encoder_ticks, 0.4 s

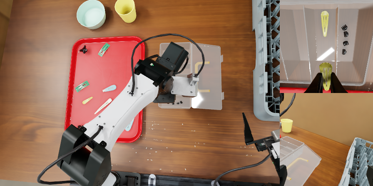R joints -2 2 2 0 -21 -13, 237 -194 206, 94 34 -2, 34 -92 22, 94. L joints -29 107 80 -58 0 59, 313 65 94, 6 -5 -100, -100 -1 -6, 11. Camera 149 3 869, 19 19 -96, 5 -98 -18
2023,2073,2069,2052,1807,1896,94,1720,3268,2961,1388,2049,2723,11

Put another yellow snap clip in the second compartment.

2023,2073,2069,2052,1807,1896,94,1713,3259,2972,1392,2036,2709,8
